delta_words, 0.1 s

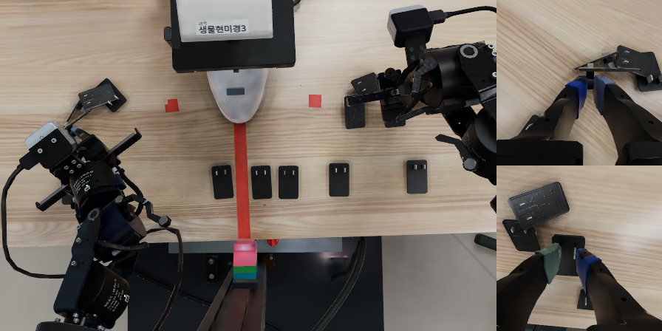R 185 662 131, -2 100 9, 99 0 17, 15. L -275 669 82, -49 58 65, 80 1 59, 6. Camera 714, -3 100 5, 100 3 0

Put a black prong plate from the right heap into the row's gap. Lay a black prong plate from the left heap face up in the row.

R right 1 up 6 away 1 tipaway 0 close 6 L right 1 up 6 near 1 tipaway 1 tipright 1 close 3
